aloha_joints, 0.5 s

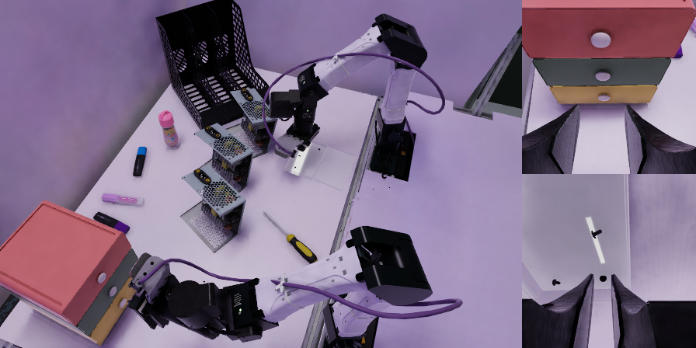R joints 23 95 55 -48 -5 -55, 243 -216 17, 0 8 -100, 98 -20 -1, 15. L joints 27 79 44 23 31 6, 404 421 201, 98 -7 -18, -7 -100 0, 38. Camera 84 595 942, 21 -57 -80, -94 -35 0
[0.478, 1.377, 0.764, 0.399, 0.548, 0.104, 0.46, 0.408, 1.662, 0.964, -0.836, -0.079, -0.957, 0.18]

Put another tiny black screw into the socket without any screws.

[0.478, 1.377, 0.764, 0.399, 0.548, 0.104, 0.46, 0.422, 1.676, 0.969, -0.834, -0.070, -0.952, 0.17]
